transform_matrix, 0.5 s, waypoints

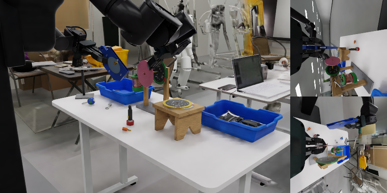R 457 -95 276, 8 76 -64, 99 -10 0, 4. L 329 70 303, 19 -92 -35, 98 19 4, 12. Camera -436 -1059 540, 64 71 -30, 75 -67 -1
right matrix: 0.063 0.995 0.082 0.457 0.640 -0.103 0.762 -0.095 0.766 0.004 -0.643 0.276; gripper: 0.004
left matrix: -0.033 0.981 0.193 0.329 0.346 0.193 -0.918 0.070 -0.937 0.037 -0.346 0.303; gripper: 0.012

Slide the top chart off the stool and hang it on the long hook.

right matrix: 0.103 0.987 0.125 0.499 0.636 -0.162 0.755 -0.096 0.765 0.002 -0.644 0.275; gripper: 0.000
left matrix: -0.029 0.983 0.182 0.329 0.355 0.181 -0.917 0.071 -0.934 0.038 -0.354 0.302; gripper: 0.000
